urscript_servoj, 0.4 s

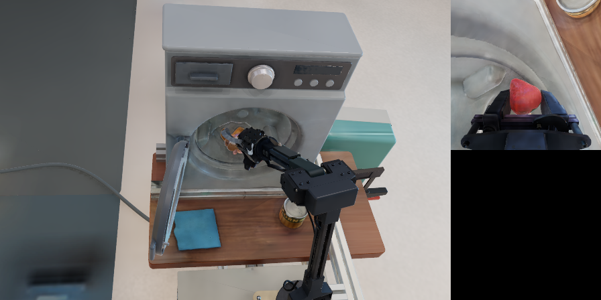R joints 14 17 20 -32 36 -24, 377 41 153, 42 -25 -87, -77 41 -49, 37. Camera -205 246 922, 61 -13 -78, -7 -99 11
servoj([0.2489, 0.2965, 0.3426, -0.5582, 0.6249, -0.4242])
rq_move(57)

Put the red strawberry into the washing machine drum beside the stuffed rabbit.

servoj([0.2392, 0.3783, 0.2418, -0.5659, 0.5958, -0.5605])
rq_move(255)
